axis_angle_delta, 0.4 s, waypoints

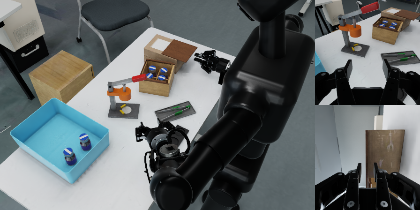R 363 -372 97, 100 2 0, 0 0 -100, 27. L 314 160 180, 64 -63 -43, -70 -71 0, 61. Camera -55 756 1068, 33 -58 -75, -86 -50 1

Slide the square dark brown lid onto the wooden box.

right position: 4.7 -0.1 0.1; rotation: 0.06 -0.29 -0.95 0.4; gripper: 2.6
left position: 0.0 0.0 0.0; rotation: 0.94 -0.23 -0.27 0.1; gripper: 6.2
